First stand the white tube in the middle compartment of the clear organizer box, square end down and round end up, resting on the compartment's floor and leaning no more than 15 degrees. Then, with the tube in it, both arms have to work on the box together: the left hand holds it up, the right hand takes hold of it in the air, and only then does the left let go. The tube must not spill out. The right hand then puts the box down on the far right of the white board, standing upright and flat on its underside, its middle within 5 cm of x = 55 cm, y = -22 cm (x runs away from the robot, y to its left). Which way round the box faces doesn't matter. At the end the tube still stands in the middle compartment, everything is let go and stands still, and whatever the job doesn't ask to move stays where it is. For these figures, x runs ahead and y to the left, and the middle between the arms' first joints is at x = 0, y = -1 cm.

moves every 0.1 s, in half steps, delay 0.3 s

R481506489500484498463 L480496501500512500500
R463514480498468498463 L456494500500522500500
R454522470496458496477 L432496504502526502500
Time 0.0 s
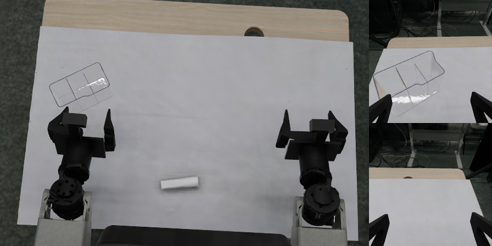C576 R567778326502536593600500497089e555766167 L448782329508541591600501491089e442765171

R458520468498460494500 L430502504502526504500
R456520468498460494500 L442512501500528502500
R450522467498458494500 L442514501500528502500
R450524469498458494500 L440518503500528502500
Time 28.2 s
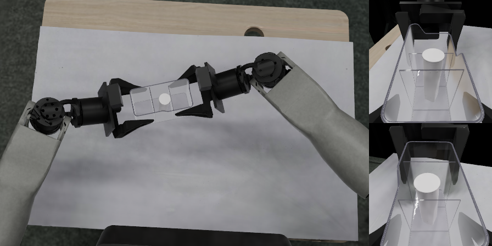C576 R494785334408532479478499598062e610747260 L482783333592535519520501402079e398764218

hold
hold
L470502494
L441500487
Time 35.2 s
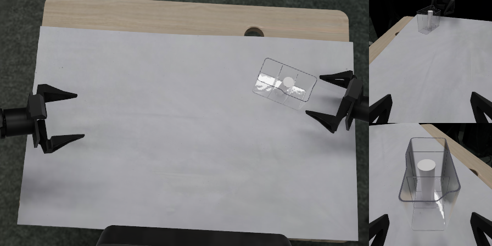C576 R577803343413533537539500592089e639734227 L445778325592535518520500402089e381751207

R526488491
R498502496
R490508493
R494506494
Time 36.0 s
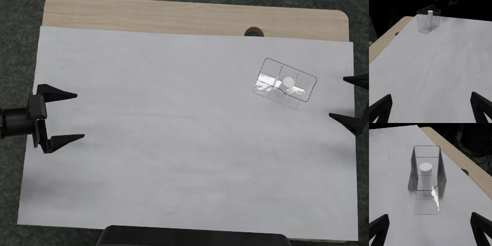C576 R587794340414534537540500592089e646726222 L445778325592535518520500402089e381751207

hold
hold
hold
hold
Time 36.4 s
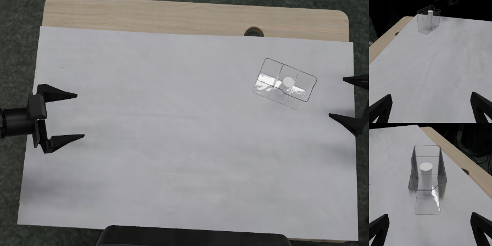C576 R587794340414534537540500592089e646726222 L445778325592535518520500402089e381751207

hold
hold
hold
hold
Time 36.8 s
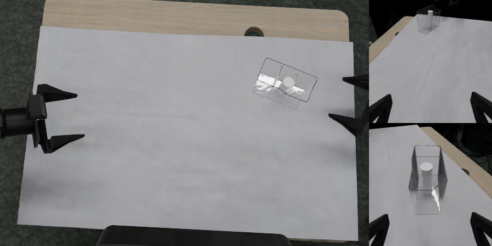C576 R587794340414534537539500592089e646726222 L445778325592535518520500402089e381751207

done
